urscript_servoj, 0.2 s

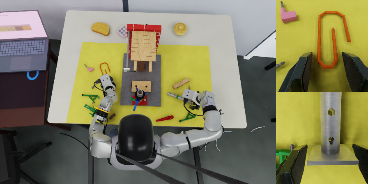R joints -65 -89 84 15 34 11 53, 245 -318 14, 8 15 -99, 92 -39 2, 61. L joints -33 21 -17 7 -47 28 50, 394 178 9, 82 30 -49, 35 -94 1, 41. Camera -5 0 1024, 30 -1 -96, 0 -100 1
servoj([-1.1281, -1.5583, 1.4725, 0.2640, 0.5917, 0.1920, 0.9337]) # right
rq_move(60) # right
servoj([-0.5683, 0.3684, -0.3034, 0.1235, -0.8233, 0.4935, 0.8664]) # left
rq_move(125) # left

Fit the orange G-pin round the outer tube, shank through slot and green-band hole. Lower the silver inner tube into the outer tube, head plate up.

servoj([-1.1271, -1.5551, 1.4733, 0.2586, 0.5994, 0.1929, 0.9307]) # right
rq_move(61) # right
